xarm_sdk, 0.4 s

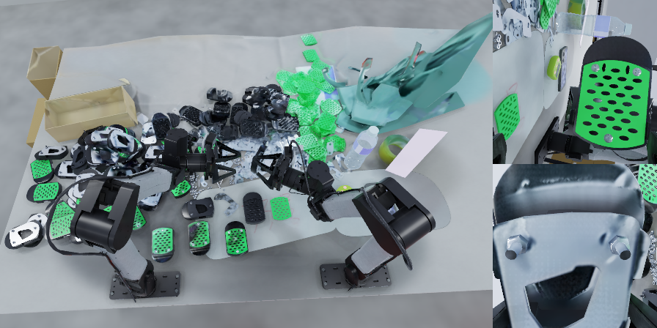R 302 -35 166, 47 88 -2, -2 -1 -100, 65. L 322 37 145, 6 -98 -21, 10 -21 97, 90. Camera -103 11 924, 47 -1 -88, -4 -100 -1
right.set_servo_cartesian([301.7, -34.9, 165.9, -91.2, 0.9, -27.8])
right.set_gripper_position(565)
left.set_servo_cartesian([322.0, 36.7, 145.2, 102.4, 4.9, 4.5])
left.set_gripper_position(783)

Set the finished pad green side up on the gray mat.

right.set_servo_cartesian([301.5, -34.8, 165.9, -91.2, 0.9, -27.7])
right.set_gripper_position(447)
left.set_servo_cartesian([334.8, 23.2, 167.0, 93.1, 0.8, 2.7])
left.set_gripper_position(785)
